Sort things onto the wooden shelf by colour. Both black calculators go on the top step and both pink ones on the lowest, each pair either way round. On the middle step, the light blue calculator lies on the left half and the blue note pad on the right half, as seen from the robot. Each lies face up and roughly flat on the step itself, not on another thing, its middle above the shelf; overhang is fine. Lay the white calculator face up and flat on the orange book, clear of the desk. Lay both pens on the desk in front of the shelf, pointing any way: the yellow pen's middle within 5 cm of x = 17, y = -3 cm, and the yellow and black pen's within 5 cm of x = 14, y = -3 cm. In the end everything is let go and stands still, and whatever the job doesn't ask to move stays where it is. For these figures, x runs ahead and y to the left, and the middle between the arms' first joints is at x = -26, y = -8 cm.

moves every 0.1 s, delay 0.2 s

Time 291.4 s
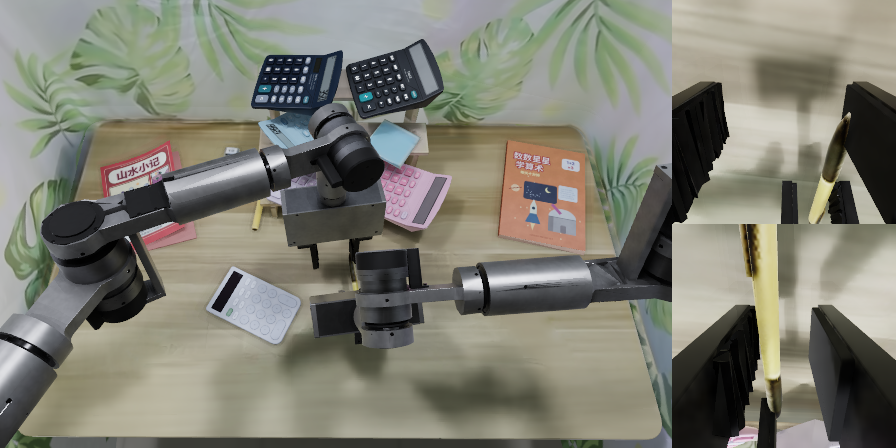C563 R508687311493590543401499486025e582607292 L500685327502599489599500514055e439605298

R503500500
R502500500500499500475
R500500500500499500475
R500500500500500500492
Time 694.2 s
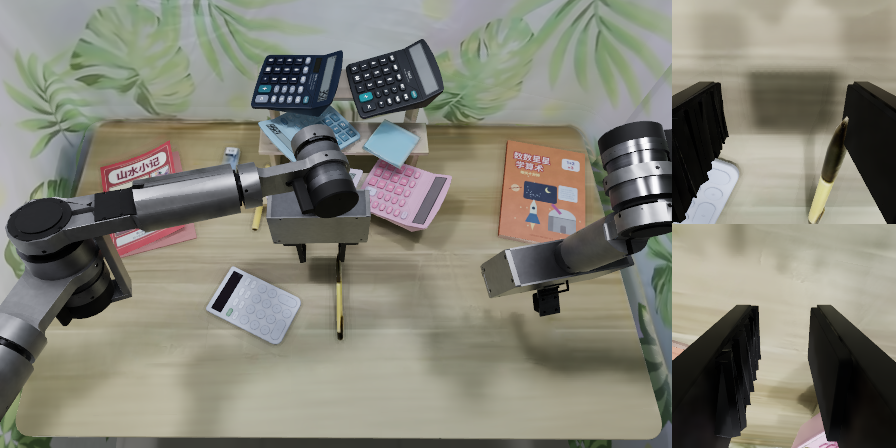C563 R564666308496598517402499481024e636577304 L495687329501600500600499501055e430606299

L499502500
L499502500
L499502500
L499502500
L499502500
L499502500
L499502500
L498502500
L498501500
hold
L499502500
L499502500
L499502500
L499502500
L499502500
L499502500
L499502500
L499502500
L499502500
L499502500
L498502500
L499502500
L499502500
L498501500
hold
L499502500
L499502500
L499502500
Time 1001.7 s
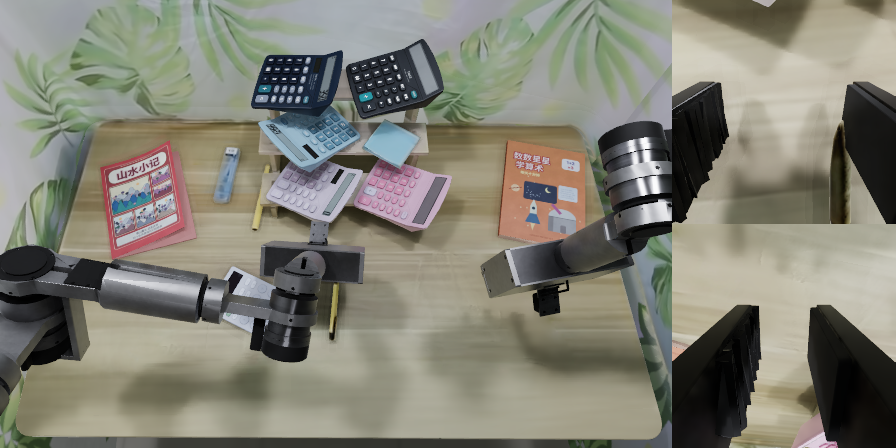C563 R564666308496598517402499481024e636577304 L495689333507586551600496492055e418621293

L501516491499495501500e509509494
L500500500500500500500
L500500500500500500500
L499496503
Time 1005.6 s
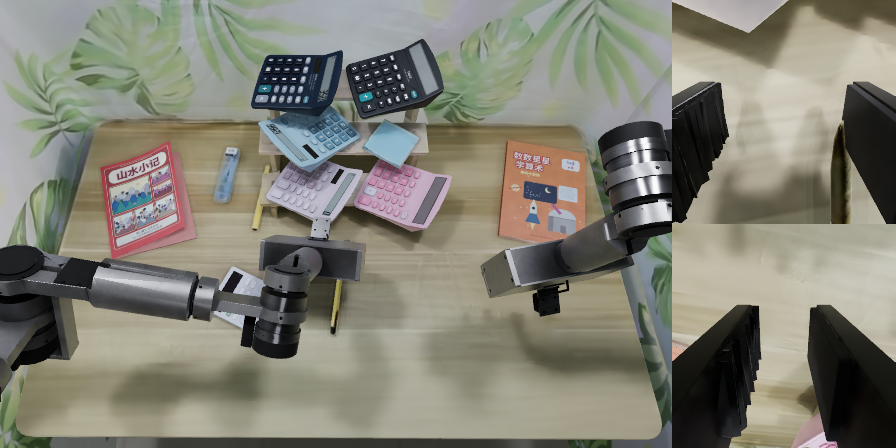C563 R564666308496598517402499481024e636577304 L497689335514584552599493485055e415620293

L498503500500504502500
L499502501500504502500
L499502500500505502500
L498502500500505502500
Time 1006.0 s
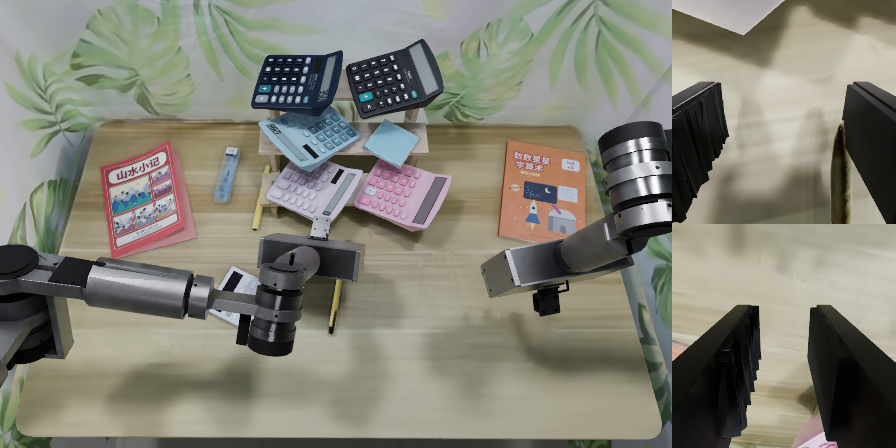C563 R564666308496598517402499481024e636577304 L498689335517584551598492482055e414620294

L498502501501504502500
L499503500501504502500
L499502500500504501500
L498502501500504501500
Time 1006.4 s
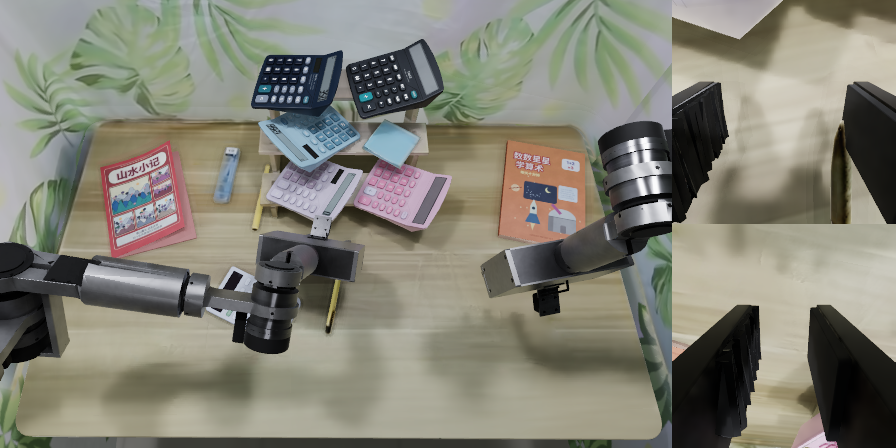C563 R564666308496598517402499481024e636577304 L498689335518584550597492478055e413620294

L498503500500505502500
L498503500500505503500
L498502500501505503500
L499502500501505502500
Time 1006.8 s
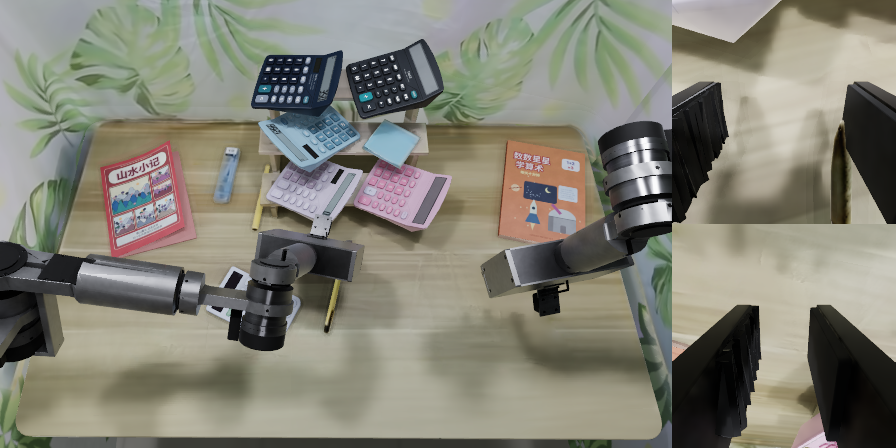C563 R564666308496598517402499481024e636577304 L498689335521584550596491475055e411619294

L499503501500505502500
L498503501500504502500
L498502500501505502500
L498502500501504502500
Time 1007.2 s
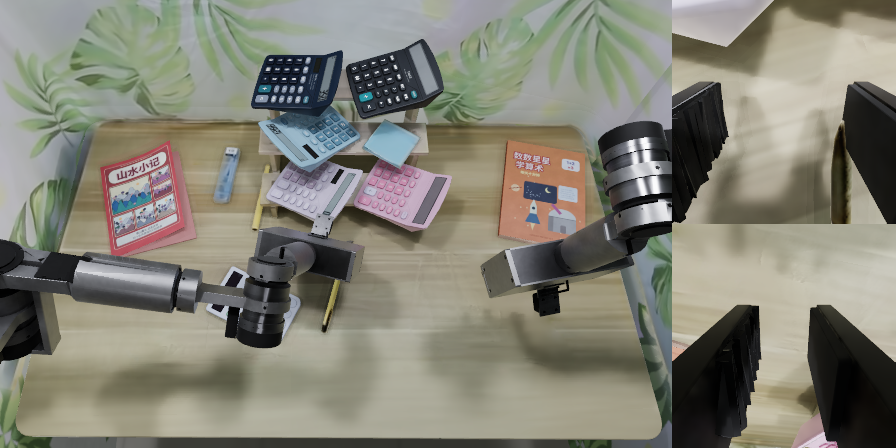C563 R564666308496598517402499481024e636577304 L499689335522584549595491471056e411619294

L497503500500503502500
L498503499500503502500
L498503500501502502500
L498503500501502502500
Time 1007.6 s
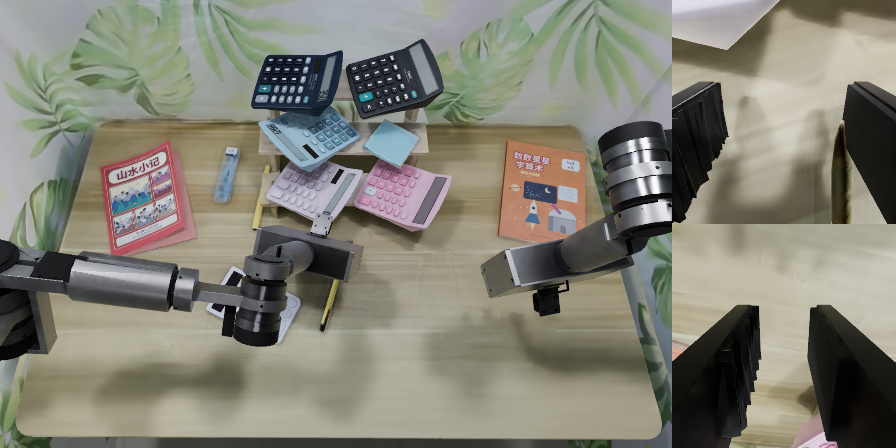C563 R564666308496598517402499481024e636577304 L498689336523584549595491469056e410618294

L498502499500502502500
L498502499500502502500
L498503500500502502500
L498503500500503502500
L498502500501503502500
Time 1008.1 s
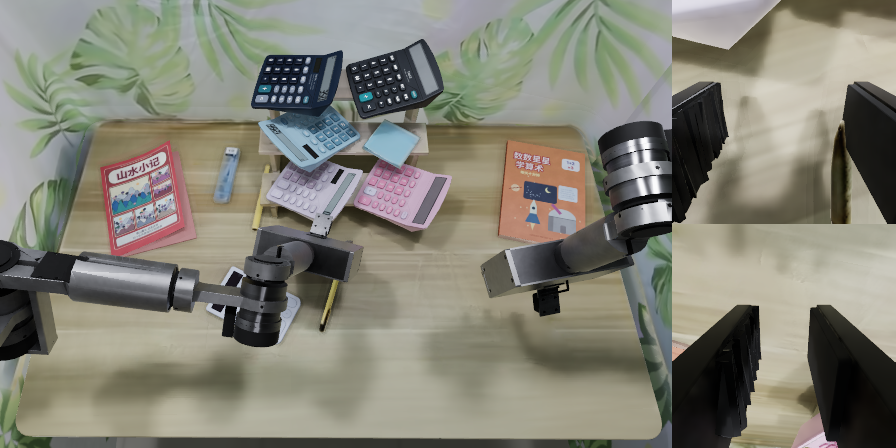C563 R564666308496598517402499481024e636577304 L498689336523584549595492469056e410618294

L498502500501502502500
L498503499
L498503499
L498502500
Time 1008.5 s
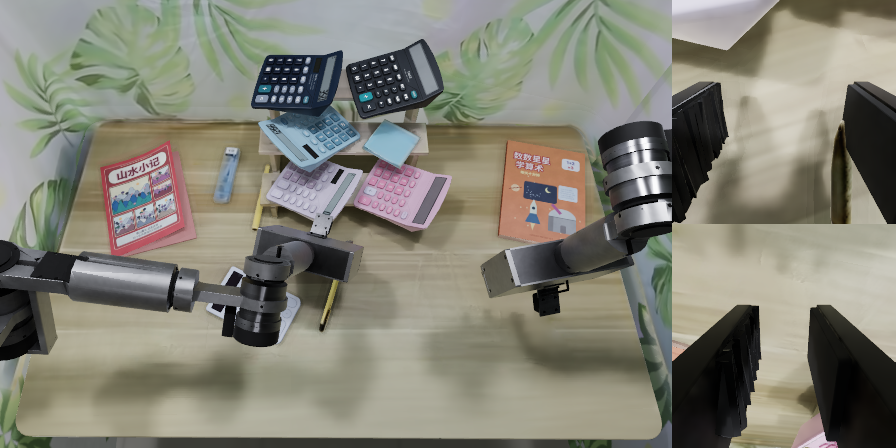C563 R564666308496598517402499481024e636577304 L498689336523584549595492469056e410618294

L498498500
L498494499
L498493500
L500492500
L500495498500498500500
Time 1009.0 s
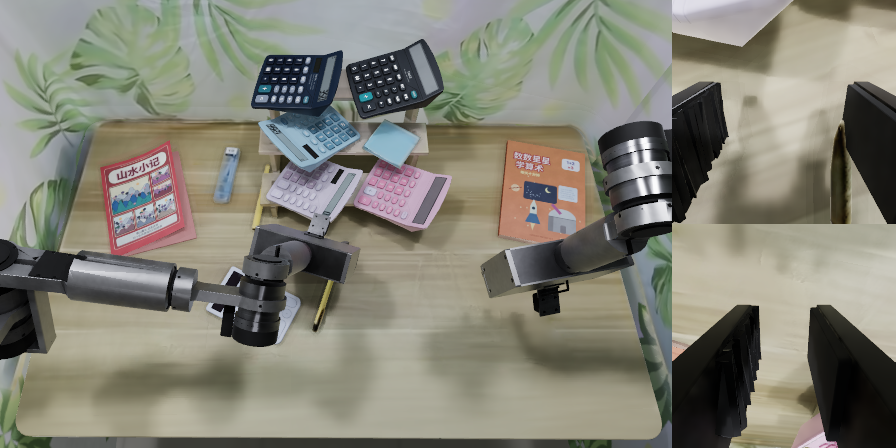C563 R564666308496598517402499481024e636577304 L496689335521585548594495467056e410618294

L499498497500495500500
L499499498500495500500
L500499497500496500500
L500500498501497500500
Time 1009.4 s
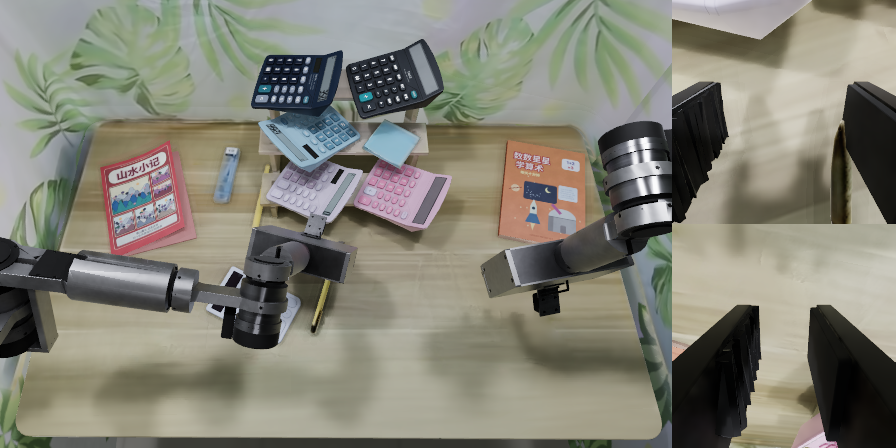C563 R564666308496598517402499481024e636577304 L495688335518585549596497471056e410618294

L500500498501497499500
L499500497500495499500
L500500498500495500500
L501500498500495500500
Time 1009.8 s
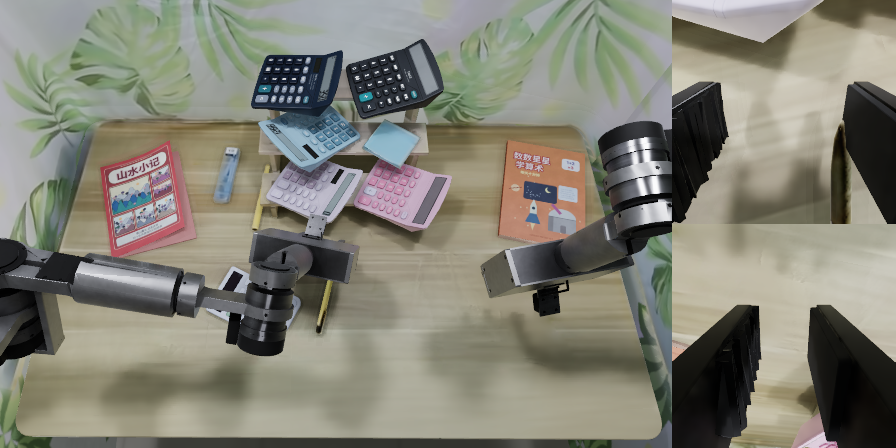C563 R564666308496598517402499481024e636577304 L495687334515584551597496477056e412619294

L500500497500495500500
L500499498500496500500
L500500498501495500500
L500501498501493500500
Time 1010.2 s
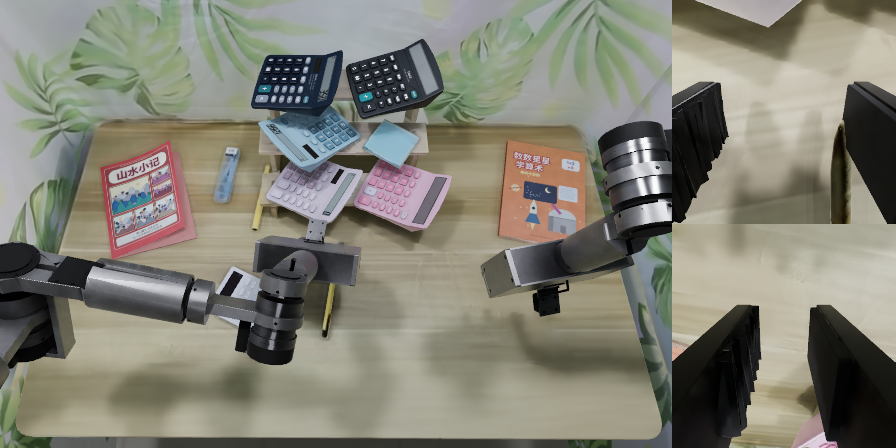C563 R564666308496598517402499481024e636577304 L495687333511585552599497484056e415620294

L500501498500493500500
L500502499500497499500
L501503499e500506496
hold
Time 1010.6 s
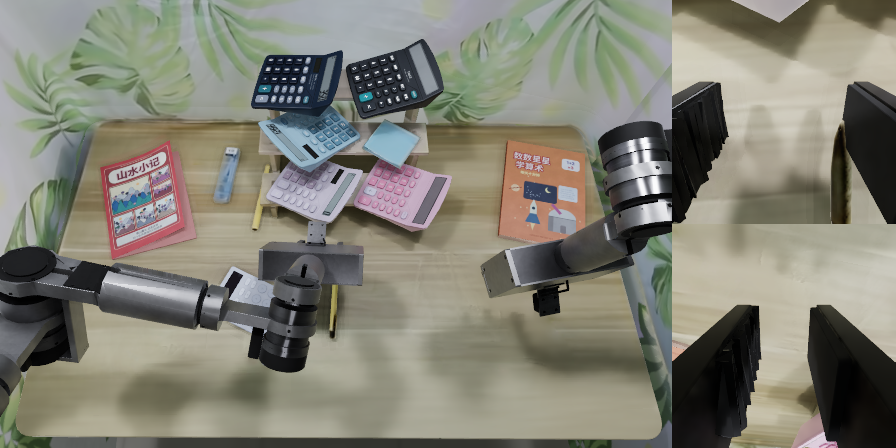C563 R564666308496598517402499481024e636577304 L495687332507584554600497493056e418621293

hold
hold
hold
hold
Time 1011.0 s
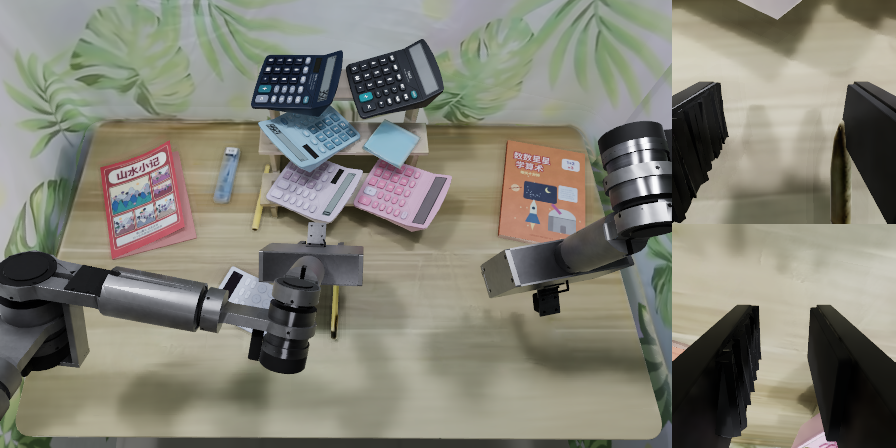C563 R564666308496598517402499481024e636577304 L495687332507584554600495494056e418622292

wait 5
L500503501
L499504501
L499503500
hold
L501501500
L500502500
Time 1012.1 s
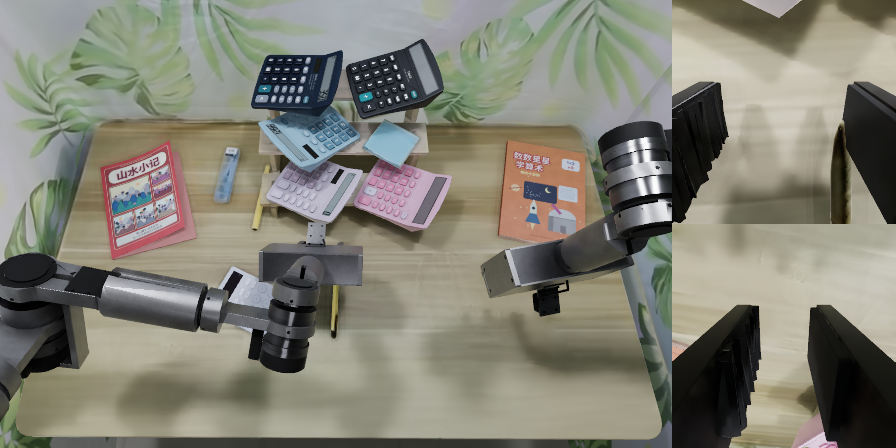C563 R564666308496598517402499481024e636577304 L494688333507584554600495494056e418623292

hold
hold
hold
L500501500
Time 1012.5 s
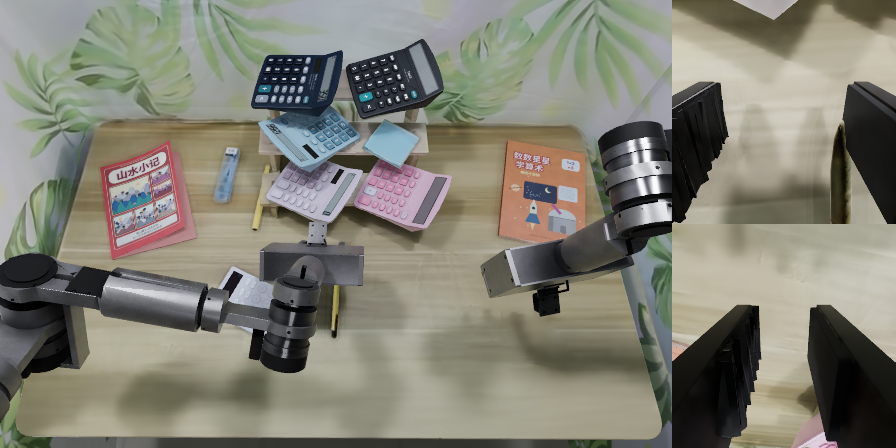C563 R564666308496598517402499481024e636577304 L495688333508584554600495493056e418623292

L500502500
hold
L499501501
L499501501500501501500
L499501500500502501500
L499502500500503500500
L500502501
L499501501500502501500
L499501500500503500500
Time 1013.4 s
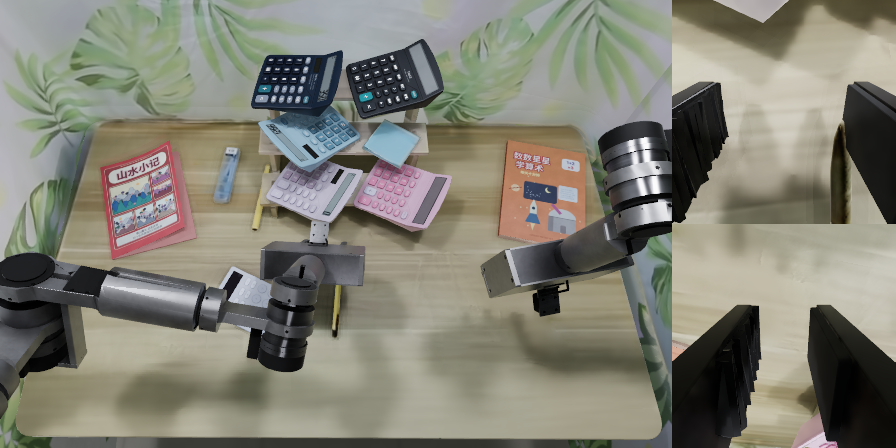C563 R564666308496598517402499481024e636577304 L496688333510583554599494490056e417623292

L499502500500503500500
L499502500500503501500
L499502500500504502500
L499502501500504502500
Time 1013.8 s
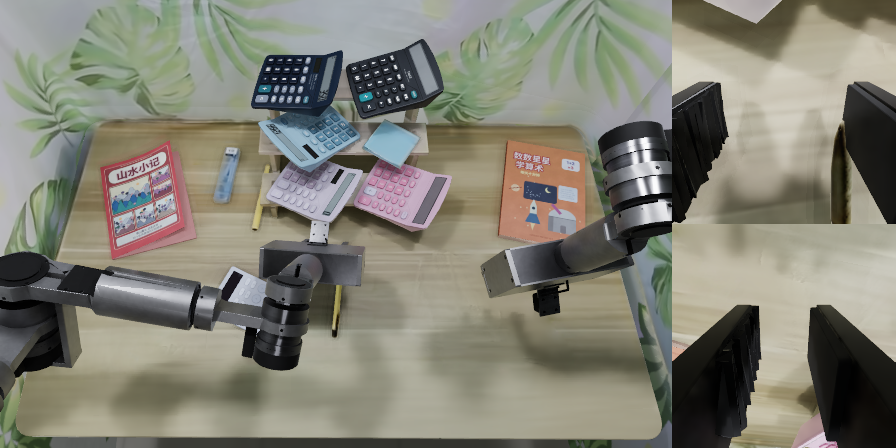C563 R564666308496598517402499481024e636577304 L497688333513583554599493488056e416622292

L499501500500504501500
L498502500500504501500
L498502501500504502500
L499502500500504502500
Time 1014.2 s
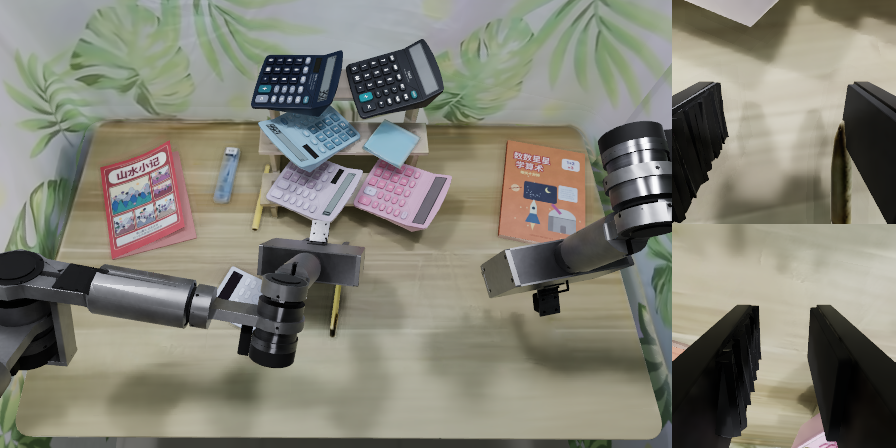C563 R564666308496598517402499481024e636577304 L497688333515583553598492485056e414622293

L499502500500504502500
L499502500500504502500
L499502500501505502500
L499502500501505502500
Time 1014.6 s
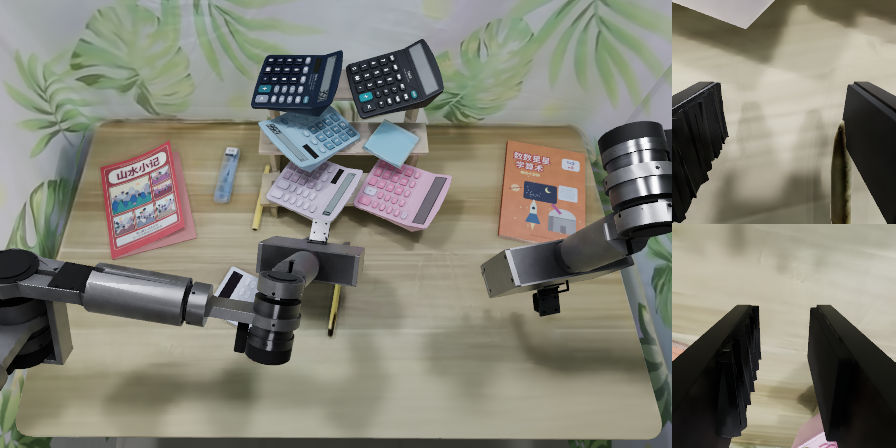C563 R564666308496598517402499481024e636577304 L497688334517583553598492481056e413621293

L498502500500504502500
L498502501500505502500
L498502501500505502500
L498503500500504502500
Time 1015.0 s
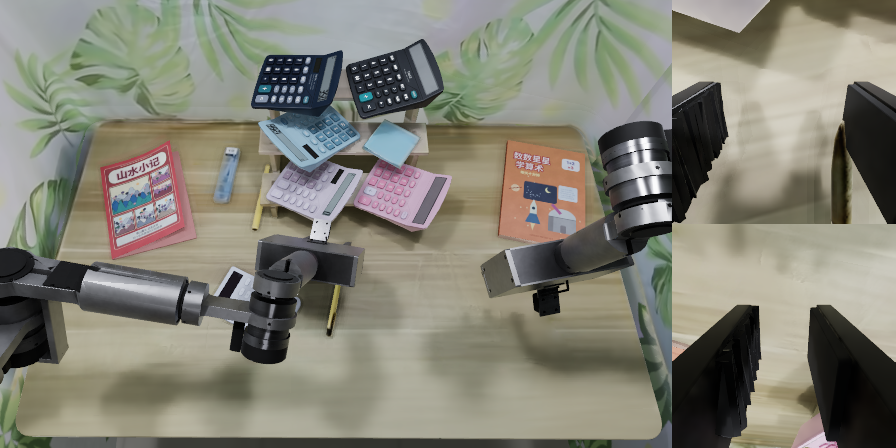C563 R564666308496598517402499481024e636577304 L498688334519583552597492478056e412621293

L499502500501505502500
L498502500501505502500
L498503500500505502500
L498503500500505502500
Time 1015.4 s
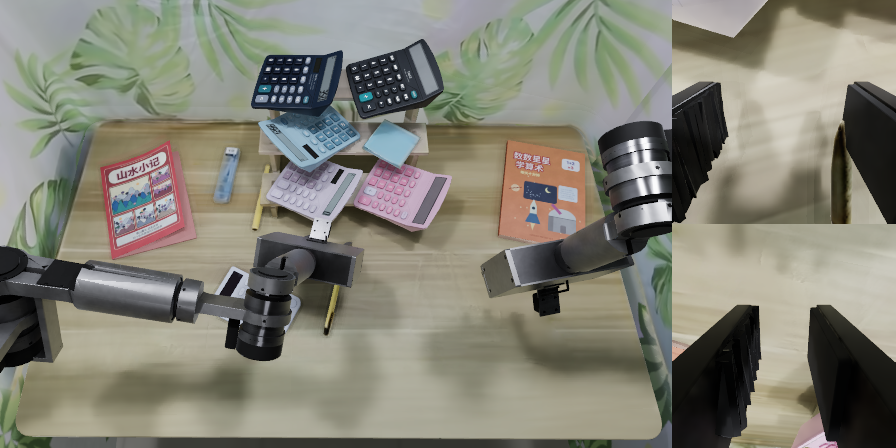C563 R564666308496598517402499481024e636577304 L498688334521583552596491474056e411620293

L498502500500505503500
L498502500501505503500
L498502501501505502500
L498503500500504502500
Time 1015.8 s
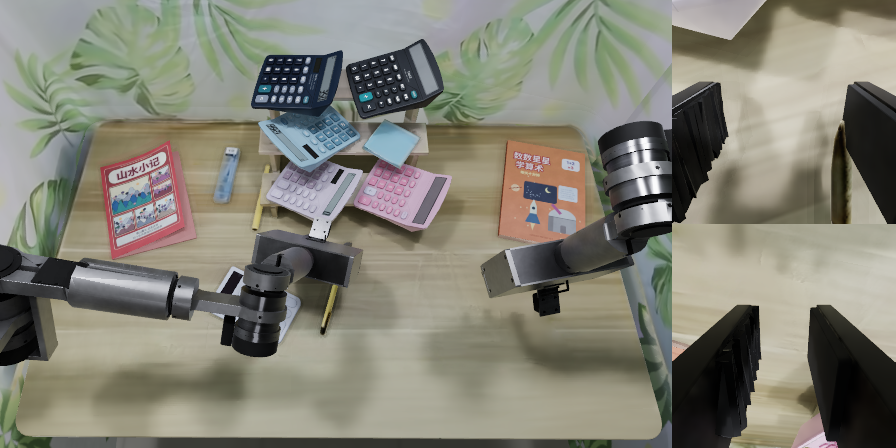C563 R564666308496598517402499481024e636577304 L498688334523583551595492470056e410620293

L498503500500502502500
L498502500501502502500
L498502499501503502500
L498502500500503502500
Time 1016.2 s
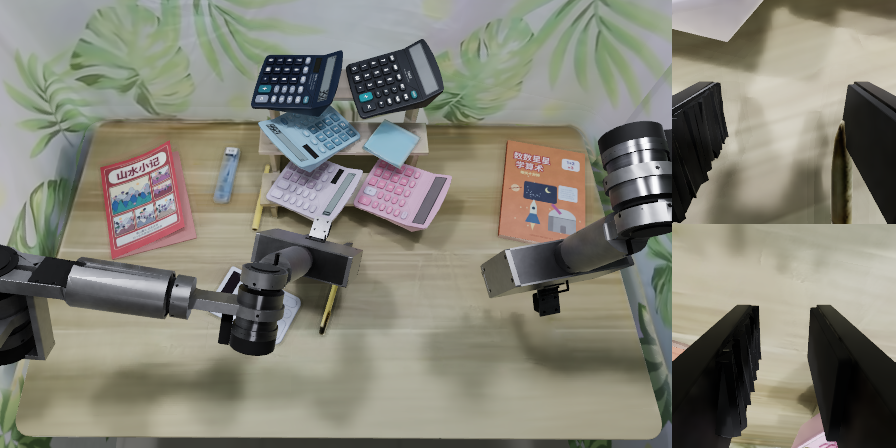C563 R564666308496598517402499481024e636577304 L498688334524583550595491469056e409620293

L498502500500502502500
L498502500501502503500
L498503500501502502500
L498502499500503502500
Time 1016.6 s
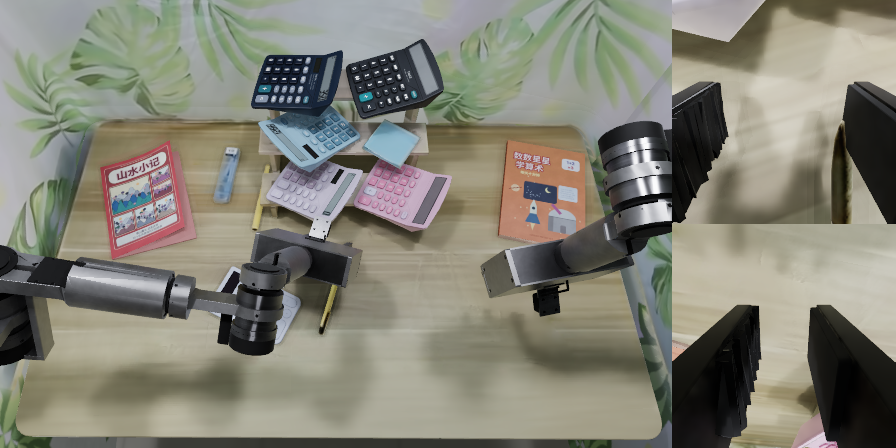C563 R564666308496598517402499481024e636577304 L498688334524583550595491469056e409620293

L498502499500502502500
L498503500
L498502500
L498502500
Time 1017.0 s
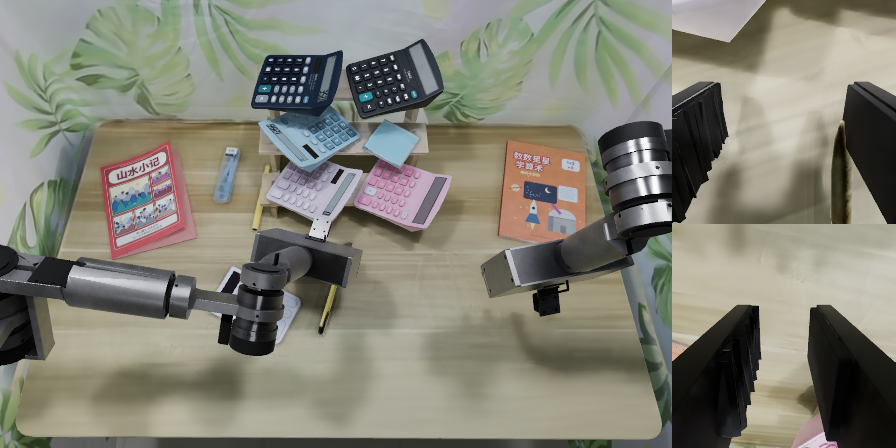C563 R564666308496598517402499481024e636577304 L498688335524583550595492469056e409620293

L498503499
L498502500
L498502500
L498502499
L498502500
L498503500
L498502499
L498502500
L498503500
L498502499
L498502499
L498503500
L498502500
L498502499
L498502500
L498503500
L498503499
L498502500
L498502500
L498502499
L498502499
L498503500
L499503500
L498502499
L498502500
L498502500
L498502499
L498503499
L498502500
L498502500
L498503500
L498502500
L498502499
L498503499
L498502500
L498502500
L498503499
L498503499
L498502500
L498502500
L498502499
L498502499
L498503500
L499503500
L498502499
L498502499
